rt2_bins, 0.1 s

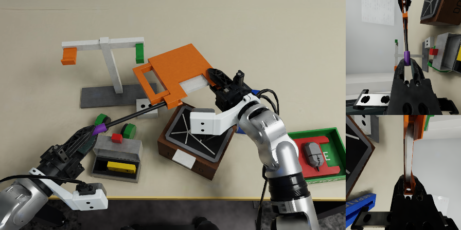R 437 -96 161, 84 49 -24, 23 9 97, 18. L 304 139 172, 82 -56 -14, -22 -8 -97, 14. Camera 78 -9 677, 46 -1 -89, -1 -100 0

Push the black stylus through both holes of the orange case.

0 128 128 128 128 128 128 255 129 126 128 128 128 128 255
